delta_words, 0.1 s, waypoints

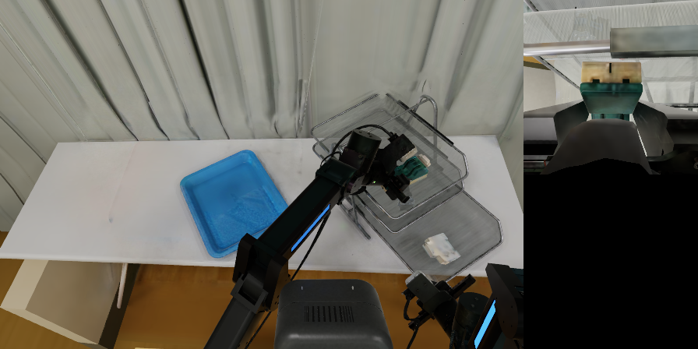R 259 896 321, -16 50 85, -75 49 -43, 4. L 233 760 533, 75 58 32, -41 1 91, 43. Camera 956, -11 80 60, 99 14 0

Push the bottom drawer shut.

R right 0 cw 1 tipright 1 close 4 L right 3 down 13 near 1 cw 1 tipright 1 close 7
